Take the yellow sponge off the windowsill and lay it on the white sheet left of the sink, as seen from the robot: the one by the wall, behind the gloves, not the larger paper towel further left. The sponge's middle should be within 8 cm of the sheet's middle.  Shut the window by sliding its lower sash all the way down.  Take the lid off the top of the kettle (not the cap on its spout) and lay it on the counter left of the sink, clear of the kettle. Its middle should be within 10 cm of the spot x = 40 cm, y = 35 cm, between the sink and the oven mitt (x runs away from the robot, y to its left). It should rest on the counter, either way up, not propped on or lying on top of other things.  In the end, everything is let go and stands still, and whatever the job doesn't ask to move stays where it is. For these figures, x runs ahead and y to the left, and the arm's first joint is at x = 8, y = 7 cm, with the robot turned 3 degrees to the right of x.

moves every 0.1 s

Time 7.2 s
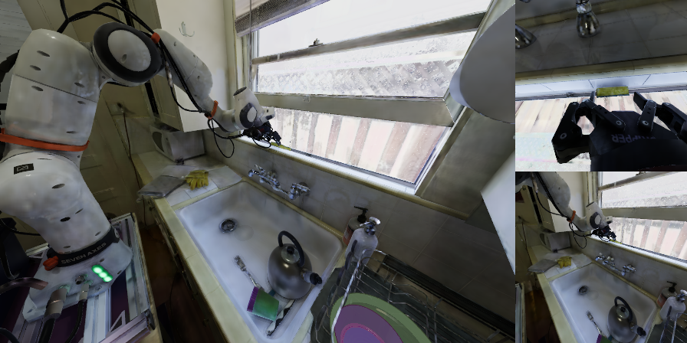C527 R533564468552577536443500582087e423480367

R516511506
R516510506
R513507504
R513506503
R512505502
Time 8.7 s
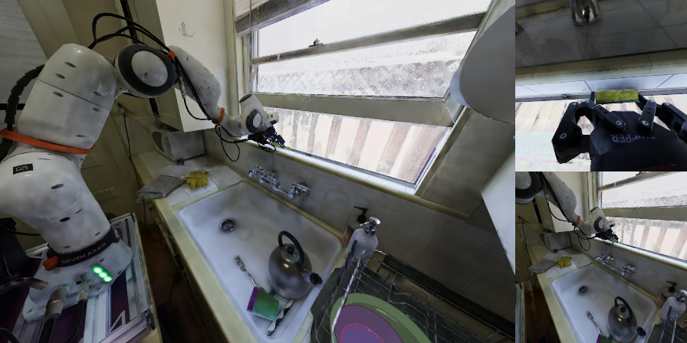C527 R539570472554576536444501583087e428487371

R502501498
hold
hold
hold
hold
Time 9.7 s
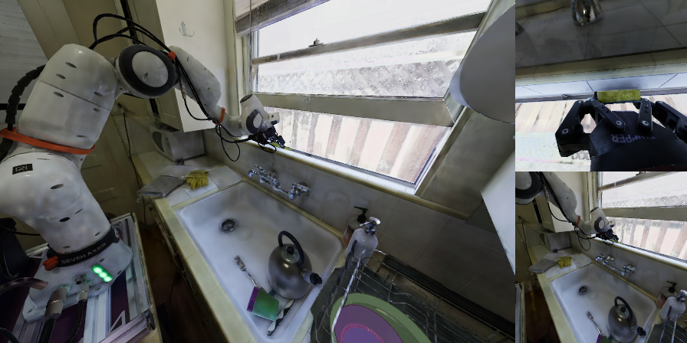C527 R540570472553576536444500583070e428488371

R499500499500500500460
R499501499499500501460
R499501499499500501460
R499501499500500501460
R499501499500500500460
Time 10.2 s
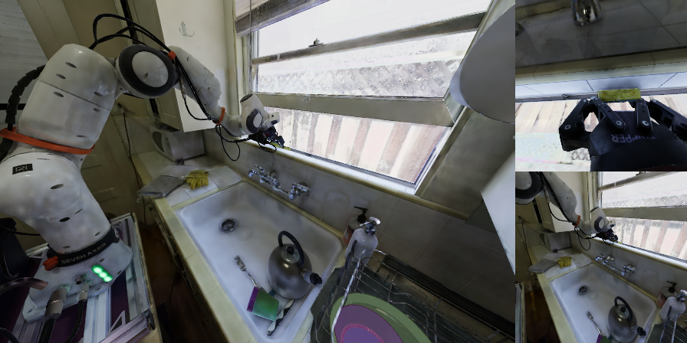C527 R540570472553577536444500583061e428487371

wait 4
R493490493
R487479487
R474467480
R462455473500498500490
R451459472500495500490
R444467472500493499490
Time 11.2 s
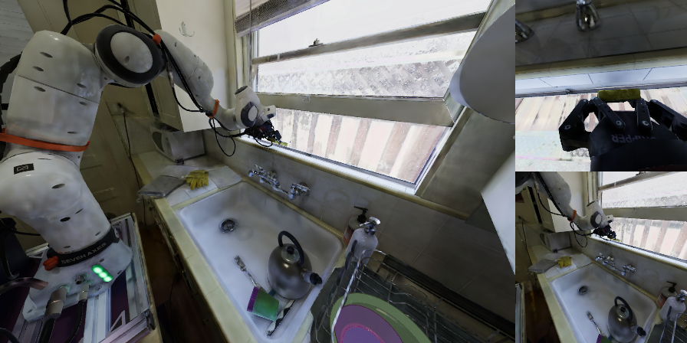C527 R532561468552577537442500582061e423480366

R440478474500491499490
R453487480500492499490
R454490483501492498490
R454490484502491497490
R450490485502490497490
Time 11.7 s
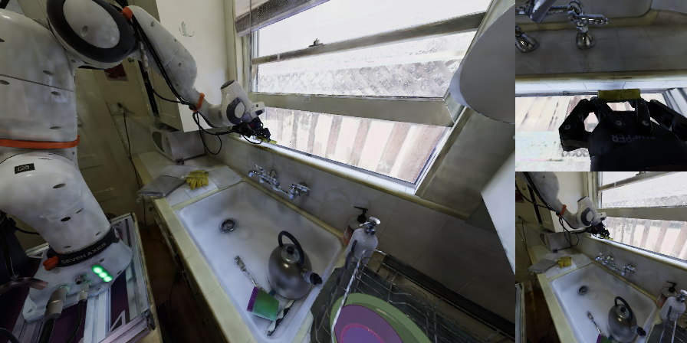C527 R516558464548577542435500576061e414470357

R459490486502491497490
R457490488502491498490
R456491489502491497490
R451493491503490498490
R461493492503492498490
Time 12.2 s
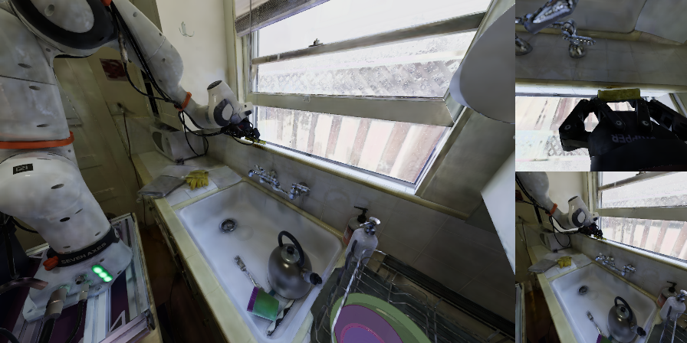C527 R500558463543577547426500567061e409466352

R461496495503492498490
R461499498503492498490
R457503502503491498490
R466501501503493498490
R467504505503494498490
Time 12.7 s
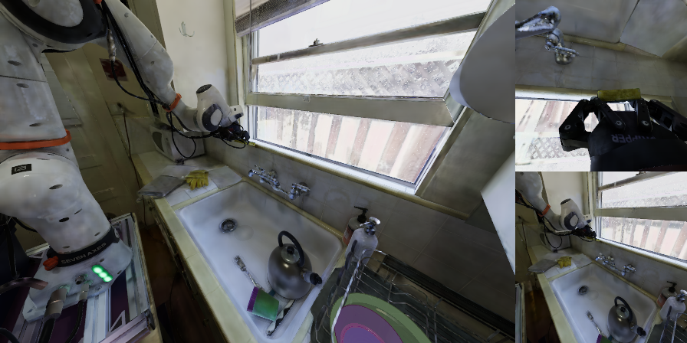C527 R486562465538577552420500559061e405464350

R469507508503494497490
R465511513503493497490
R472507511503495498490
R474512516503495499490
R475515520503495499490
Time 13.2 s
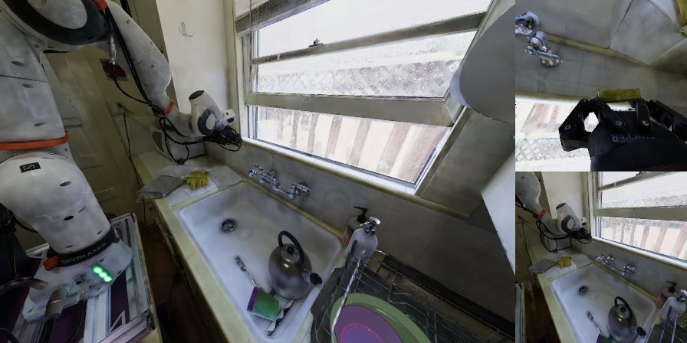C527 R474567468534577554415501552061e404465352

R473519524504495499490
R479516521504496499490
R478517522504496499490
R477518524504495499490
R474519527504494499490
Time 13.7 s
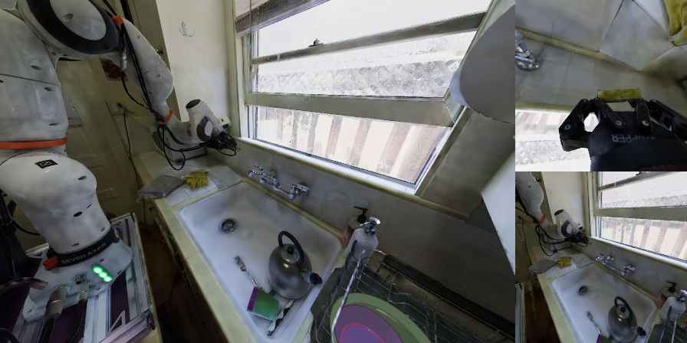C527 R464576475531577556412501547061e403467359

R480514524504496499490
R480515526504496500490
R479516528504496499490
R476519531504495500490
R481514526504496500490
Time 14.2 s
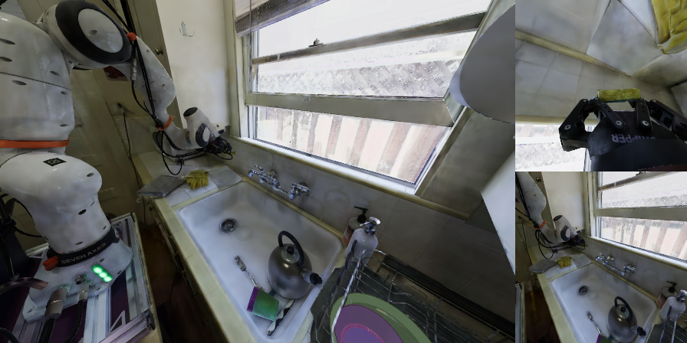C527 R455585481527577558408501540061e403471366

R483519525504496500490
R483523525504497500490
R480529527504496500490
R484522523504497500490
R489527521505498500490
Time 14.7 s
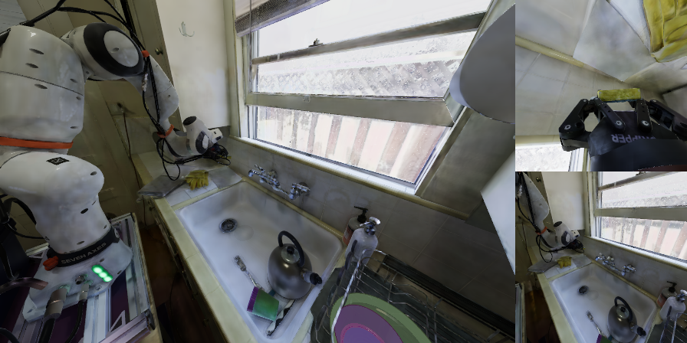C527 R447595487523577559406501534061e403477375

R493531518505499500490
R494537517505499500490
R496529515504500500490
R496531514504500499490
R497531514504500499490
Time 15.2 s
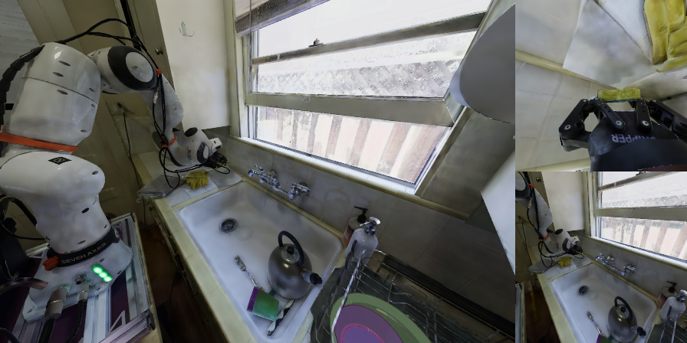C527 R444609489521577560406500533061e403485384

R497531513504499499490
R498525512504499499490
R501521510505500499490
R501517508505500499490
R501514507504500499490
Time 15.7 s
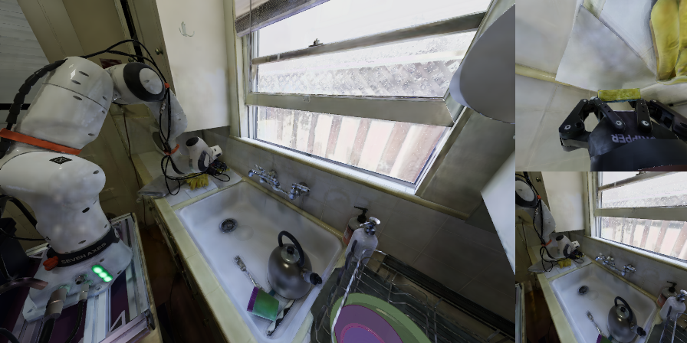C527 R443620489521577560406500533061e403493390

R500511506504500498490
R501507507504500498490
R500504507504500498490
R500503506504500499490
R501503505504500499490
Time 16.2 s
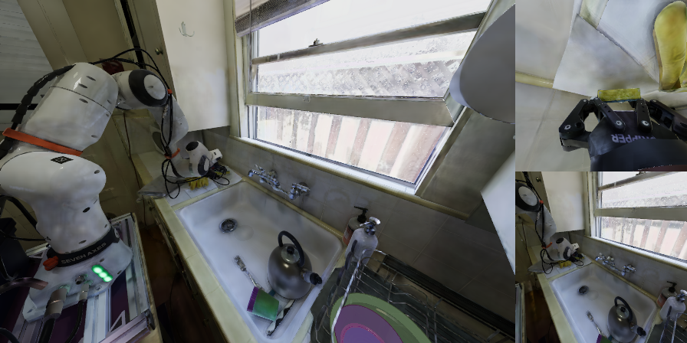C527 R442625489521577560406500533061e403497393

R502503505504499499490
R502503505504500499490
R502500505504500499490
R502499505504500499490
R502498505503500499490
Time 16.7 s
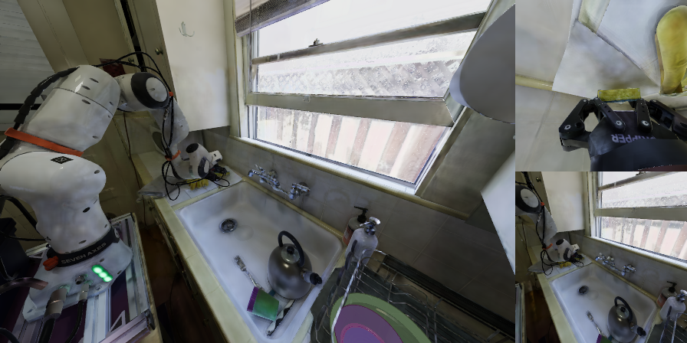C527 R442627489521576561406500533061e403499394

R502497505503500499490
R502497505503500499490
R502497505503500499490
R502498504
R501498504
R500498503
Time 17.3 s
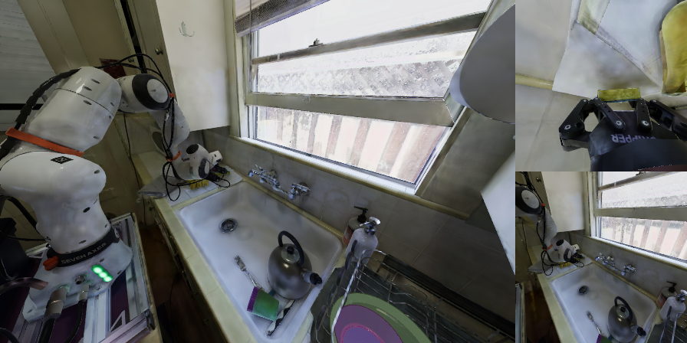C527 R443627490522575563406500533061e403500394

R499498502
R499498501
hold
hold
hold
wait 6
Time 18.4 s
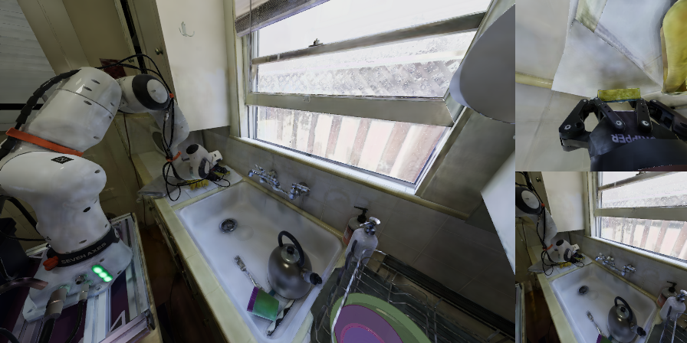C527 R443627490522575563405500533061e403500395

R499499499500500500527
R499499499500500500527
R499499499500500500527
R499499499500500500526
R499499499500500500517
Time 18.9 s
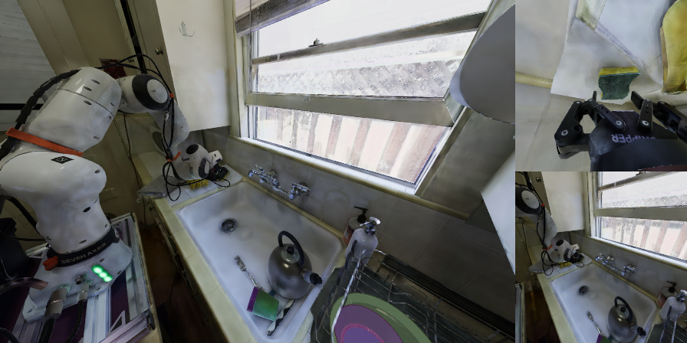C527 R442626490522574563405500533083e403500395

R499500498500500500508
hold
hold
hold
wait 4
R499486496
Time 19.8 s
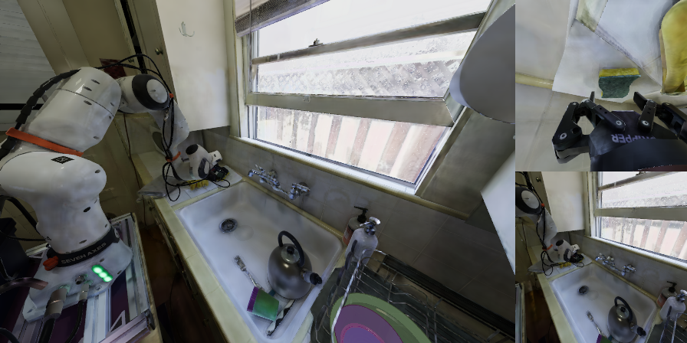C527 R442626490522574563405500533087e403499394

R497472491
R499452482
R501436475499501500500
R512429469499503500491
R522428464497505500491
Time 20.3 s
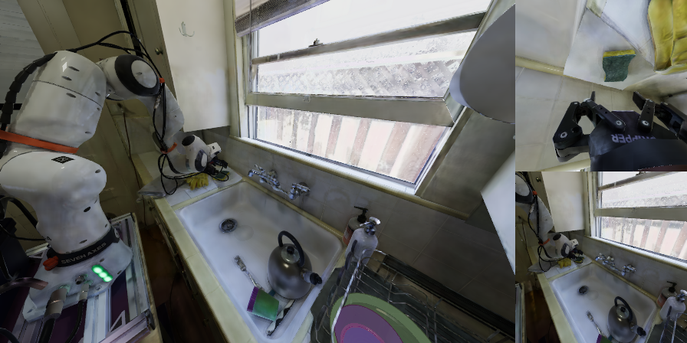C527 R445609486524572565407499536081e402487386

R531432462497506500488
R535435462496506500494
R538437463497506499489
R539438464497505499493
R540439466497505498489
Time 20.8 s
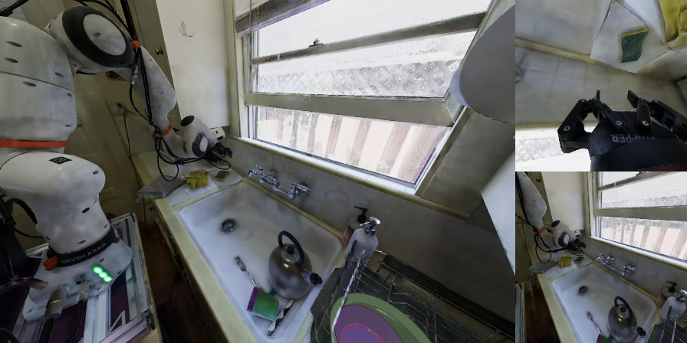C527 R459584475532571563412498547064e402471367

R542440467498505498493
R545440469498505497489
R546442470498504497494
R549443472499504496490
R552444473499504495495
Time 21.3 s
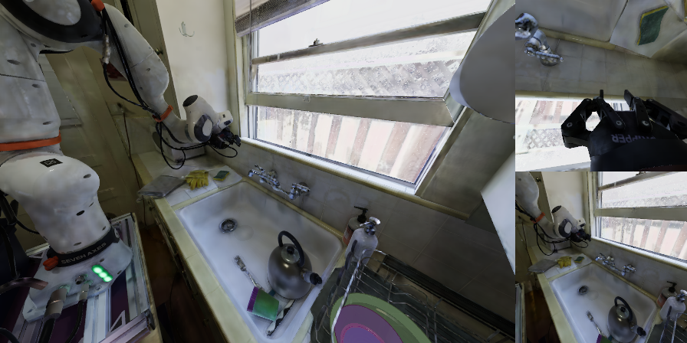C527 R477563465540568561417498556049e402464350

R555445476500505495490
R557445480500505495494
R558446483500505495490
R559447485500505495495
R558447487500504496491
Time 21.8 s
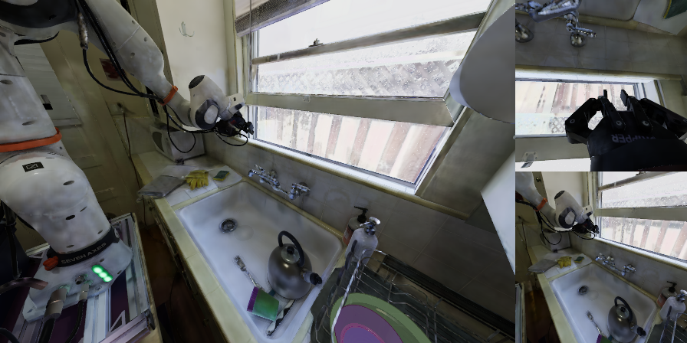C527 R498543455550563559424499565035e400461342

R559447487501504496494
R560446487501504495490
R561446487501504495494
R563447486501505495491
R564447486501505495494
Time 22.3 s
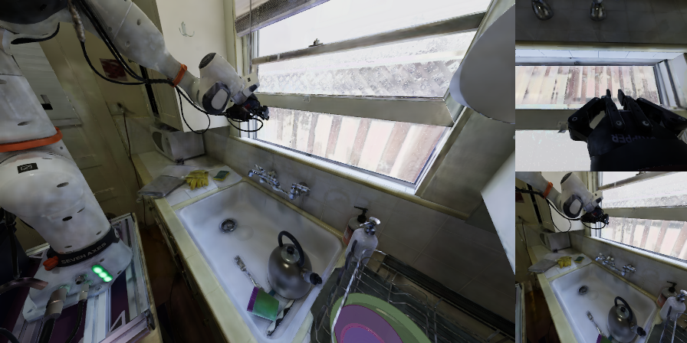C527 R518524448559557557431499572021e401461340

R565447487501505495490
R567449488501505495494
R569450489500505495491
R570451490500506495495
R571451490500506495489
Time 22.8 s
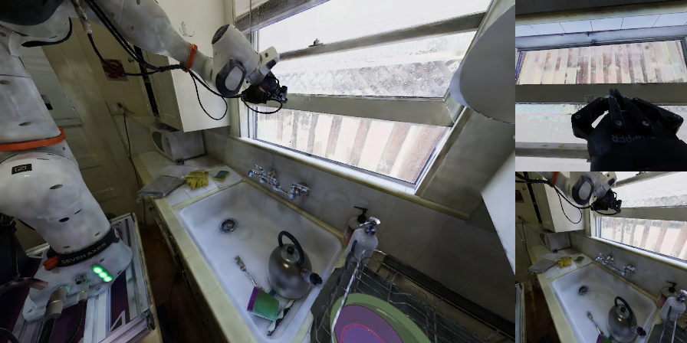C527 R539504440567551554438499578008e405462341

R571452491501506495494
R563459494501505496492
R555466496500505497500
R540479502499502498500
R527489505
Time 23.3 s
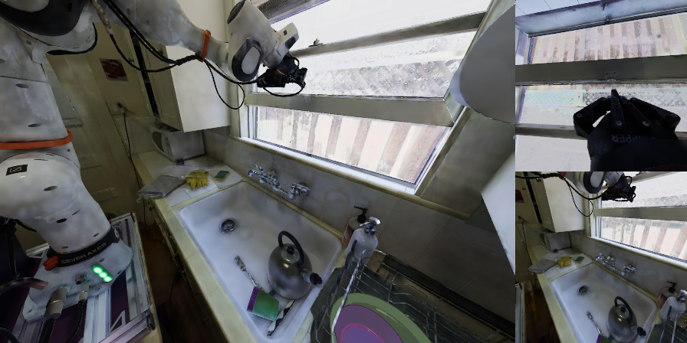C527 R555490435572547551443499582000e411465345

R518497507
R514500506
R512500505
R511500504
R510499503
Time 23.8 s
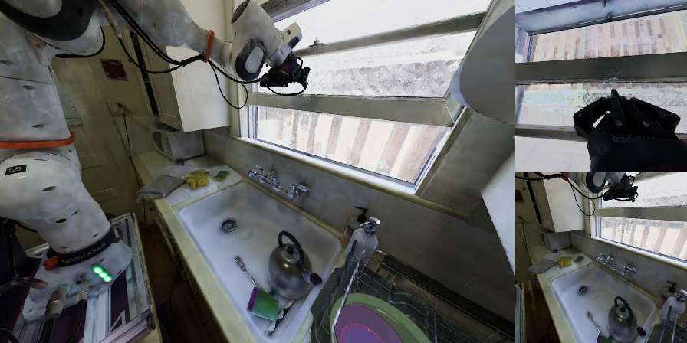C527 R557490436572548550443499582000e413466347

R507498503
R504498502
R501498502
hold
R498499499
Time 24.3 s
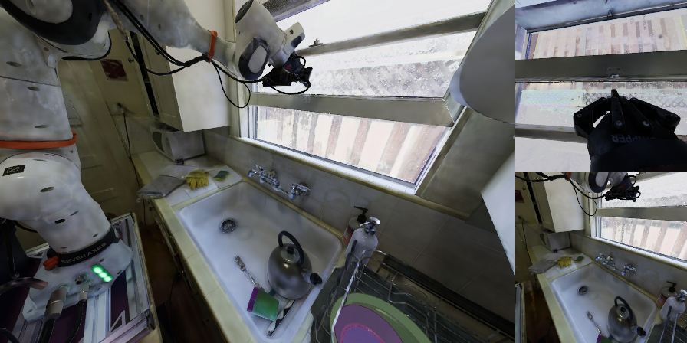C527 R559490437572547550443500582000e415467348

R498500499
R498500498
R498500498
R498500499
R498500499
R498500499
R498501499
R505508504
R512516509
R513526509
R514532509
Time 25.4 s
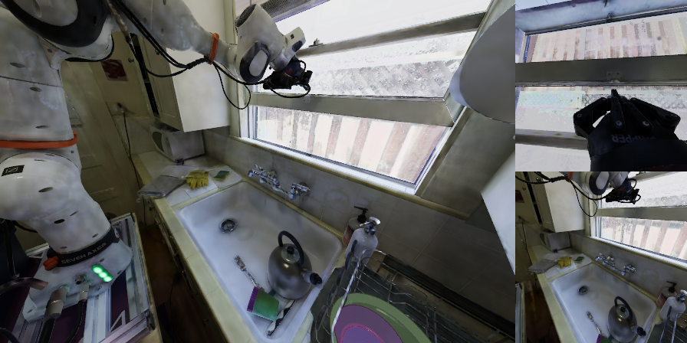C527 R560494438571549550442500582000e416468349

R513538507
R511542505501501497500
R508541503
R506551500
R504559498
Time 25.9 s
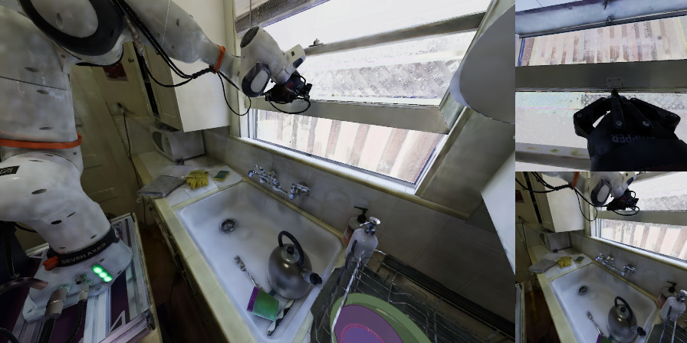C527 R562504440572547552442499581000e420470351

R504562498
R504565498
R503567498
R503563498
R503563498
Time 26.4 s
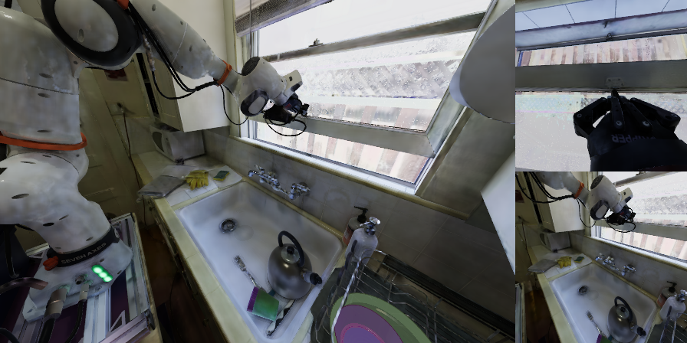C527 R562522440571548551442499581000e425473351

R503562498
R503559498
R503557498
R503552498
R503546497
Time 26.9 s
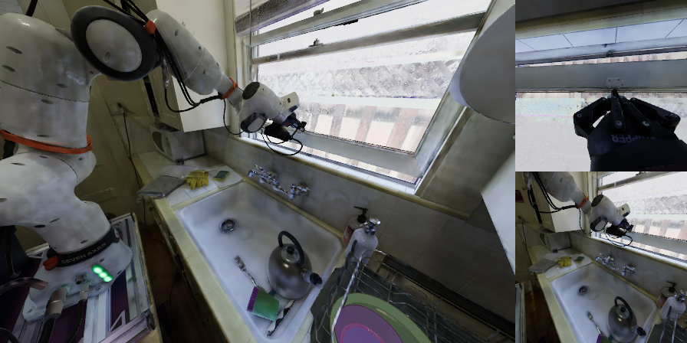C527 R562539440571548551442499582000e432478350

R503536497
R503530497
R503525498
R503522498
R503518498
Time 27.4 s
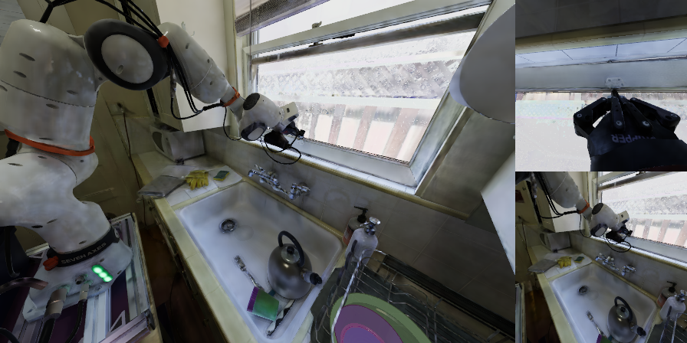C527 R562547440571549551442499582000e436481350

R503518498
R503519498
R503520497
R503521497
R503520497
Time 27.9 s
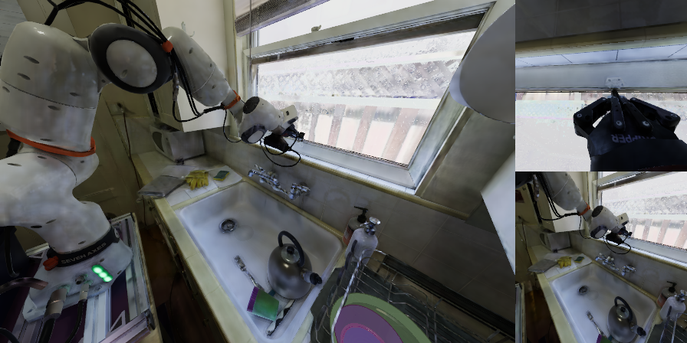C527 R562549440571548551442499582000e437482350

R503518497
R503515497
R503512497
R503511497
R502509498
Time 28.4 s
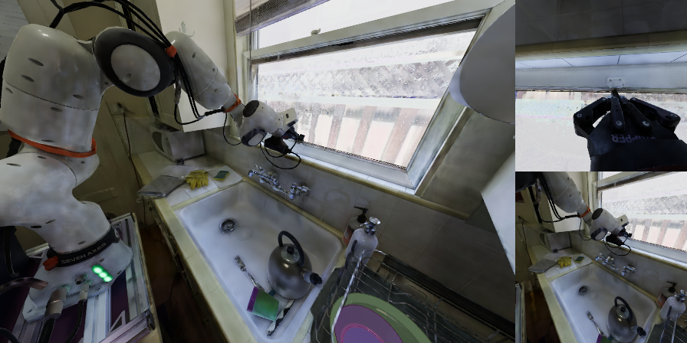C527 R563551439572547551442501582000e438483350

R502508499
R501507499
R501507499
R501507499
R501507499
R501507499
R501507499
R501507499
R501507499
R501507499
R501507499
R497494495
R494482492
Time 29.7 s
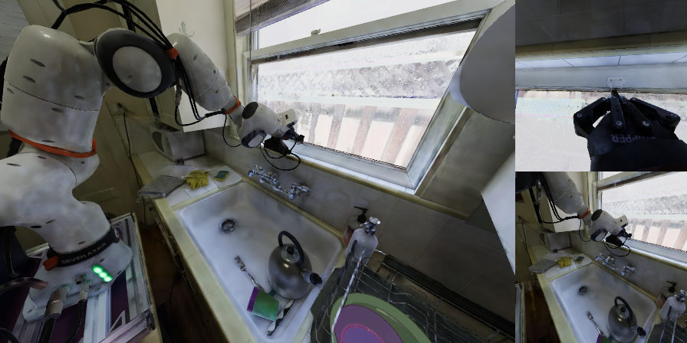C527 R563552439573546550443501582000e438483350

R488481478499503504514
R481481465498504506507
R475482457497505508500
R471487450496506510504
R468491447495506511507
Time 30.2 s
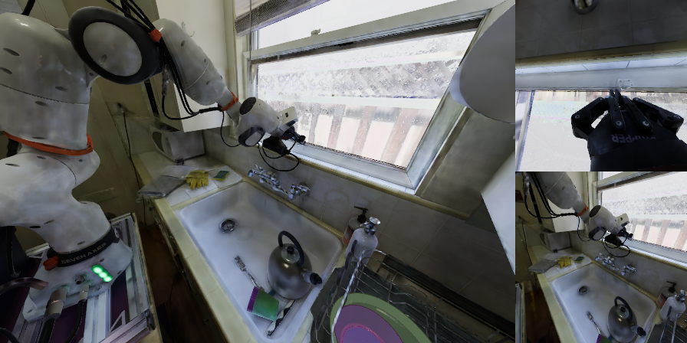C527 R561551428573551545447501585012e434478347

R467492447495507511505
R471490461497505508500
R471491463498505508508
R470493463498505509508
R470497456498506510505
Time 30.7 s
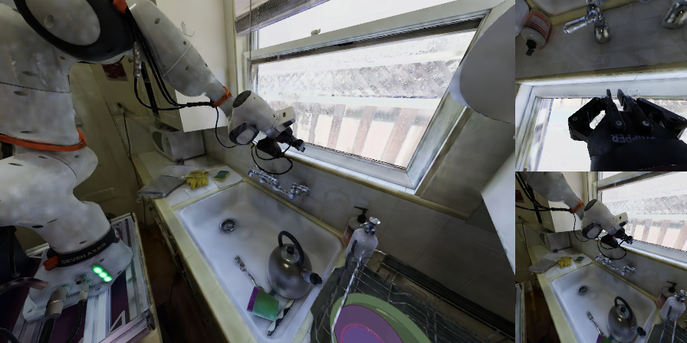C527 R555554412571560537452502588022e425471344

R474493466499505508500
R473494467500503508506
R473498466499503508507
R473503461499502509506
R477499469499501507500
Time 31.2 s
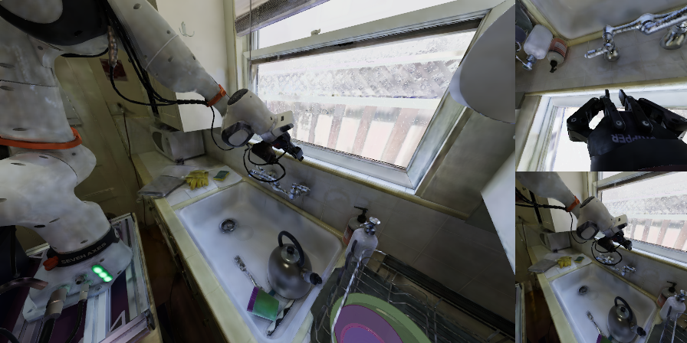C527 R550559398567567531457501590028e419467341

R478502469498500507506
R478505470498499507505
R476510468497498507500
R480505476498498506500
R481507477498496505500
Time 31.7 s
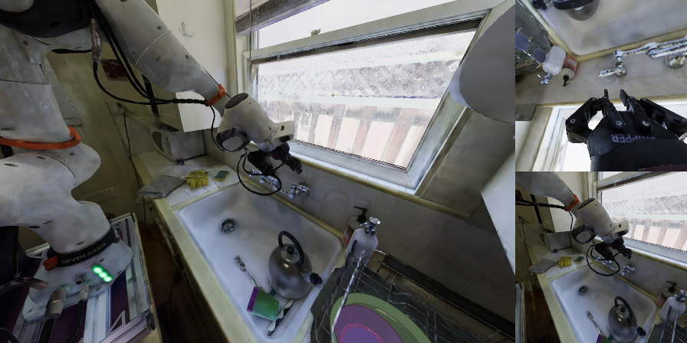C527 R546567386562574527458502591033e417466338

R482511478499495506500
R481516476499494506500
R485509482499495505500
R488512483499495504508
R488516484499494505508
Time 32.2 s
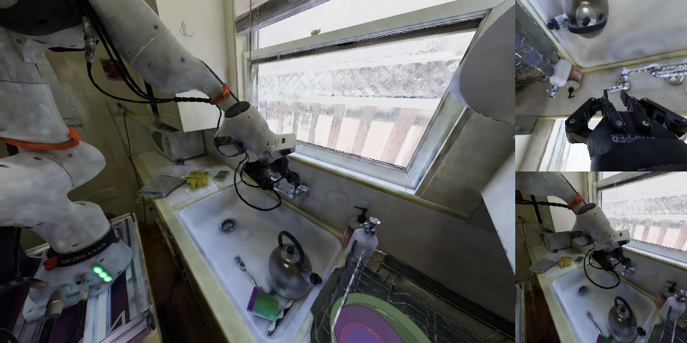C527 R541576376555579526454503589039e418466335

R488523482499493505506
R492516487499495504500
R493518485499495504500
R493520485499494504500
R491524482499493505500
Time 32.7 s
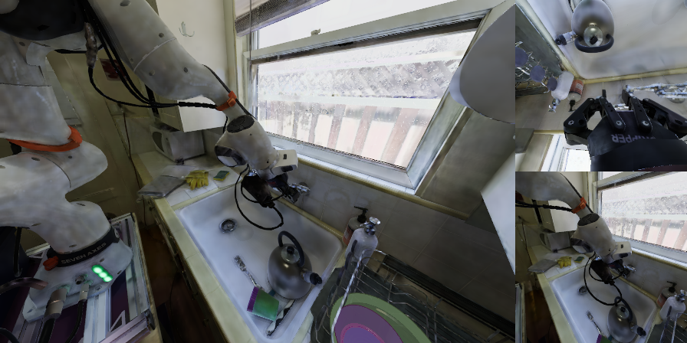C527 R538588367548584526449503586042e422467333

R494516487500495504500
R494517486500495504507
R494519486500494504507
R494523482500493505505
R496516486500495504500
